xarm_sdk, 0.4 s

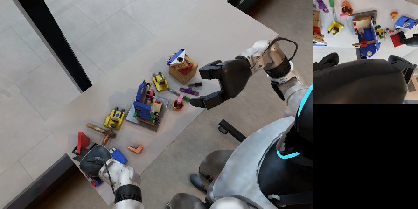R 227 -79 236, 57 34 -75, -33 93 18, 92, tips -25 29 129, -30 134 124, -51 43 53. L 323 234 37, -1 0 -100, 100 -10 -1, 86, tips 23 26 127, 23 121 127, 47 33 51. Camera 134 191 719, 28 -30 -91, -73 -68 0
right.set_servo_cartesian([227.3, -79.1, 236.4, 166.9, 39.6, -169.1])
right.set_gripper_position(784)
right.move_thumb(-24.5, 29.4, 128.8)
right.move_index(-30.3, 134.5, 124.1)
right.move_middle(-50.6, 42.7, 53.3)
left.set_servo_cartesian([322.8, 233.8, 36.6, -179.5, 0.3, 84.5])
left.set_gripper_position(746)
left.move_thumb(22.9, 26.0, 127.0)
left.move_index(23.2, 121.0, 126.7)
left.move_middle(47.2, 33.2, 50.8)

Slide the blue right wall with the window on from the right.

right.set_servo_cartesian([227.3, -79.1, 236.4, 167.0, 39.6, -169.0])
right.set_gripper_position(836)
right.move_thumb(-24.5, 30.2, 129.0)
right.move_index(-30.1, 133.8, 124.3)
left.set_servo_cartesian([324.5, 241.8, 14.5, -179.7, 0.1, 84.1])
left.set_gripper_position(791)
left.move_thumb(22.8, 26.5, 127.1)
